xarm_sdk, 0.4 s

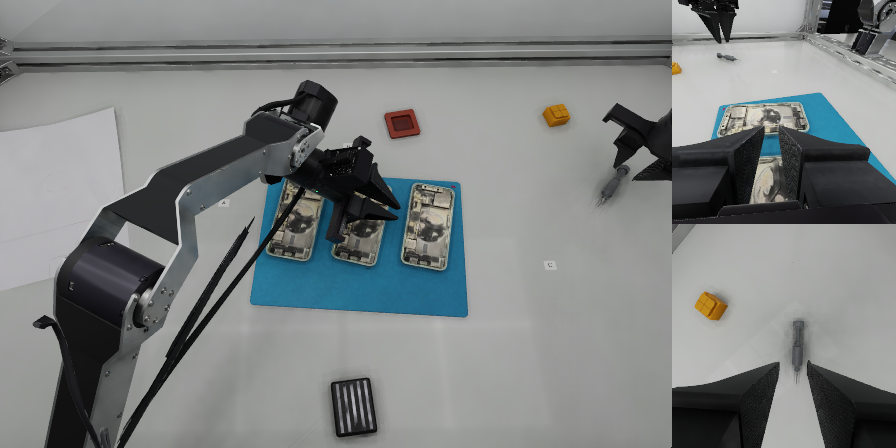R 454 -435 66, 11 -4 -99, -65 -76 -4, 32. L 391 -65 54, -21 -83 -52, -96 27 -4, 19. Camera 106 23 636, 41 0 -91, -1 -100 0
right.set_servo_cartesian([453.6, -435.3, 66.3, -177.7, -6.4, -40.5])
right.set_gripper_position(308)
left.set_servo_cartesian([390.5, -65.4, 54.4, -175.3, -58.5, -109.4])
left.set_gripper_position(184)

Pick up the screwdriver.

right.set_servo_cartesian([455.1, -435.8, 62.3, -178.2, -5.3, -40.7])
right.set_gripper_position(299)
left.set_servo_cartesian([392.7, -73.6, 49.8, -176.1, -59.2, -110.3])
left.set_gripper_position(177)
